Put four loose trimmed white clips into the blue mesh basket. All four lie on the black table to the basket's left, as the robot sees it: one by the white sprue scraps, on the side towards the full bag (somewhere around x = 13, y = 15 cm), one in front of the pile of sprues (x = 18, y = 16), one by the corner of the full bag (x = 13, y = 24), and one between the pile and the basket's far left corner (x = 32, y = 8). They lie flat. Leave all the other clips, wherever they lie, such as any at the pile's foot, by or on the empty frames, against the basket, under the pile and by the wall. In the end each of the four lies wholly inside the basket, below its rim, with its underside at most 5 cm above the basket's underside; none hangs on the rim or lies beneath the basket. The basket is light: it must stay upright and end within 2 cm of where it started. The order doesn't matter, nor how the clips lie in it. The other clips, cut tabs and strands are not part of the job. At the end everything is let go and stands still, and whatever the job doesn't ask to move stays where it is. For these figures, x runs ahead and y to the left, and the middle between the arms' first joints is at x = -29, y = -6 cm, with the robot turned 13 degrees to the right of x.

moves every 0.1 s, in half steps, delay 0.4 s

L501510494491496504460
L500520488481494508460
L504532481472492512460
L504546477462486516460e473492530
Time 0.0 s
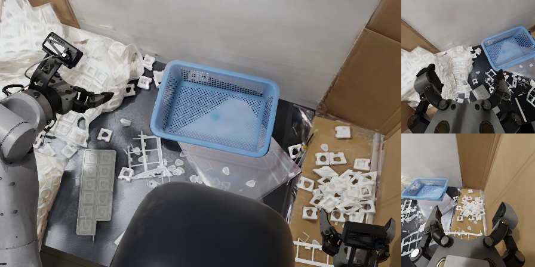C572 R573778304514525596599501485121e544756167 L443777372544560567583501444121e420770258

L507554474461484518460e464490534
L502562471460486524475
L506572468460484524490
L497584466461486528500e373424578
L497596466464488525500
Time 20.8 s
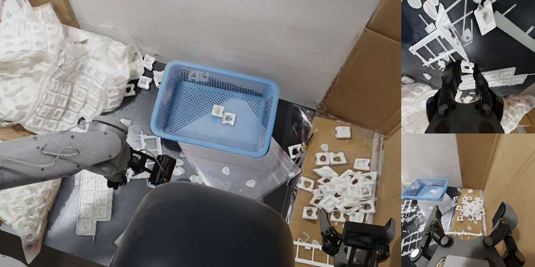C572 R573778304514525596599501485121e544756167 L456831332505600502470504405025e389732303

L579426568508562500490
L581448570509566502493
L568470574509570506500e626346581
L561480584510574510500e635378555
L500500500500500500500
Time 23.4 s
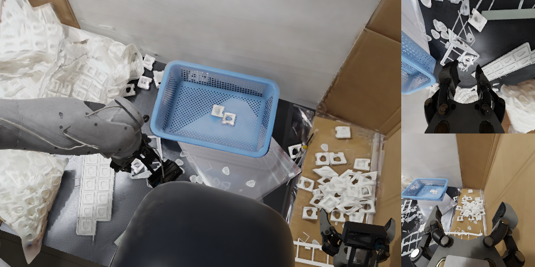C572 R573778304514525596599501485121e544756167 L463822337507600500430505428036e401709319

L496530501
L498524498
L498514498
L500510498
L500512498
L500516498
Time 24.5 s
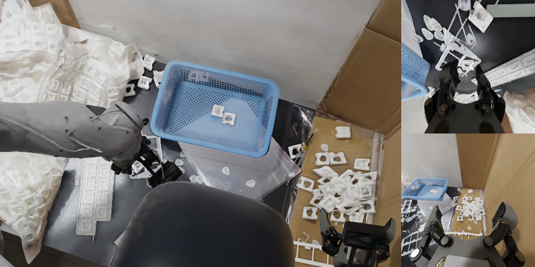C572 R573778304514525596599501485121e544756167 L462830337507600500432505427036e403712320

L499498504500500500475
L500500502502500500475
L500500502502500500475
hold
hold
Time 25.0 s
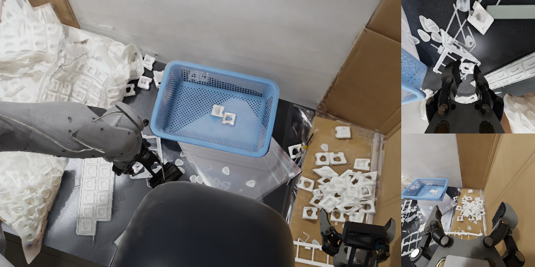C572 R573778304514525596599501485121e544756167 L462832337507600499432504427026e405712320

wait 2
L502480502500502500490
L505462503500504500490
L516432517502510502490
L525410524504516501490
L547398544506530499490
L559398554506542501490
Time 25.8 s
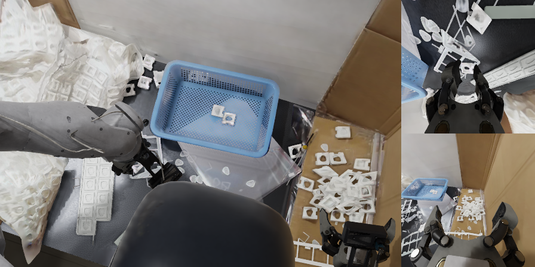C572 R573778304514525596599501485121e544756167 L462830337507600499432504427026e404712320

L581422572510556500490
L593448580511564502490e607454526
L593484582509566504490e639460524
L588504587509568506490
L570536574508558509490
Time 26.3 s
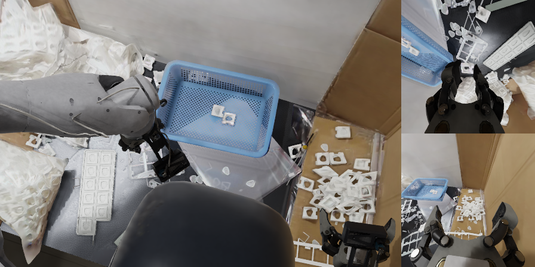C572 R573778304514525596599501485121e544756167 L472808345505600500414504449026e409700322

L563558563508550509490
L542578539504534507490
L527582525503522506490
L513574514503512504490
L509564502500506502490
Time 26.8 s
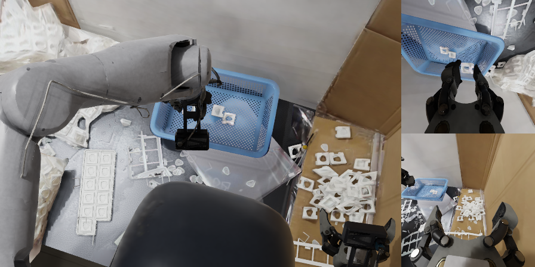C572 R573778304514525596599501485121e544756167 L494808364504600503400504506026e439698325

L504546499
L502536500
L502518500500502500515
L502508498500502500515
L502502500500500500512
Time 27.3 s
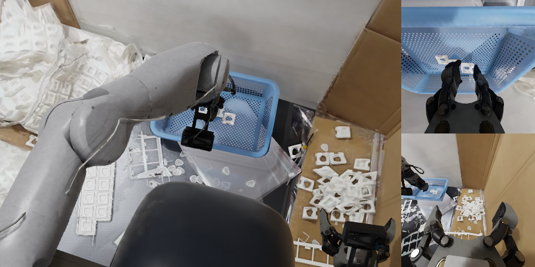C572 R573778304514525596599501485121e544756167 L500825369502600505402501521026e455714320

hold
L502502498
L502502498
L502502498
hold
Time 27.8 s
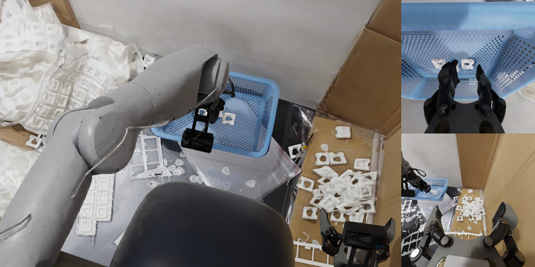C572 R573778304514525596599501485121e544756167 L500828370502600505402501521039e457719319

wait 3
L498474500500504502500
L496448503502506502500
L481408518505522503500
L468384523505538505500
L455398529508554509500
L447424529508564511500
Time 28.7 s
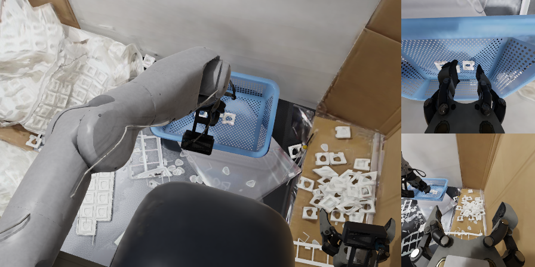C572 R573778304514525596599501485121e544756167 L500826368501600504403500523039e456715319

L438456526505566515500
L438470528505564515500
L440486528505564515500e478476502
L440492528505564515500e478482502
L442502526503564516500
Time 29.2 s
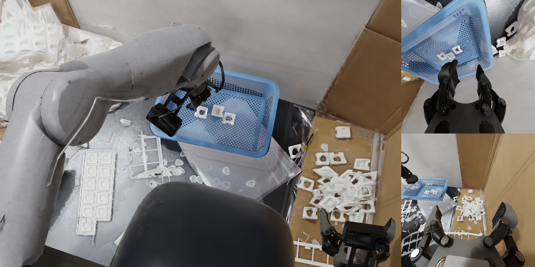C572 R573778304514525596599501485121e544756167 L492806372498600509420493559039e449694324

L442506528502564518500
L445514529502558518500
L451522530502554518500e529504494
L462536526501544516500e544520493
L464544525503534516500
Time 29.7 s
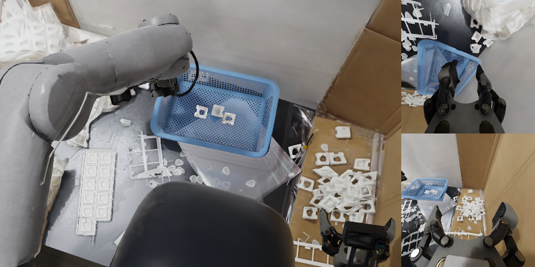C572 R573778304514525596599501485121e544756167 L476803380491598516478482596039e445688324

L477544517502518510500
L488536511502508508500
L497520507e523520493
L500506502e517506495
hold
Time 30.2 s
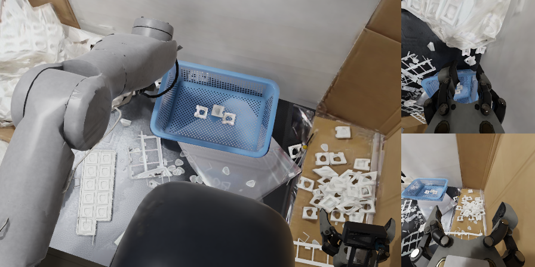C572 R573778304514525596599501485121e544756167 L466811386486597522519481596039e452692322

hold
hold
hold
L499526504488504492500
L500548508479508486500
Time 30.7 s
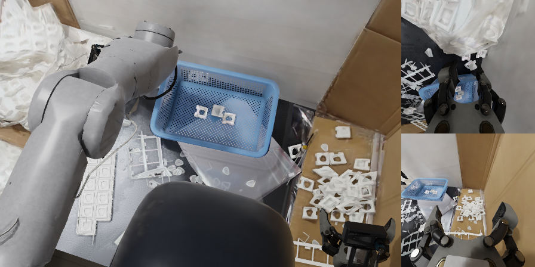C572 R573778304514525596599501485121e544756167 L465815387484596523522481596039e456698322

L490550510483504487500
L491542506493502493500
L493536505495502497500
L494532501495502497500
L494528503498500498500
L494520501498500498500e502544487
L496516501
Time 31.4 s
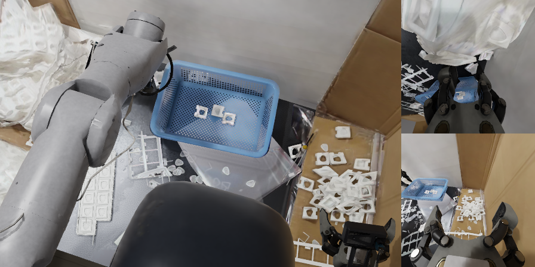C572 R573778304514525596599501485121e544756167 L466823389493599512525490596039e453710322

L490514502
L496516499
L496518499
L494516499e482552483
L496512499
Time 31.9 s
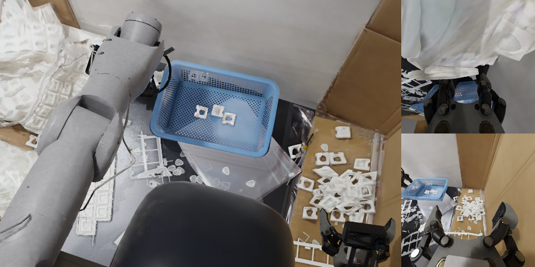C572 R573778304514525596599501485121e544756167 L466829389496600509526492596039e452722319

L494506499500500502461e490526490
L498502500500500500461e493520493
L498500500498500502475e493518493
L500502498498500502475e495516493
L496504501500500500475
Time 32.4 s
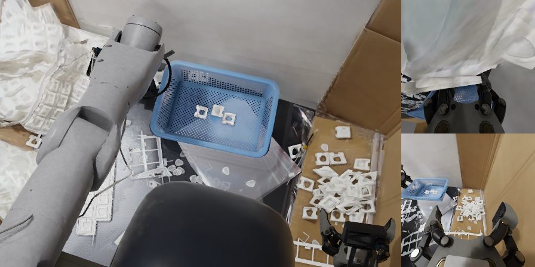C572 R573778304514525596599501485121e544756167 L466832389496600509526493596033e450729317

L496502499
hold
Le502498500
Le502496502
Le504494501
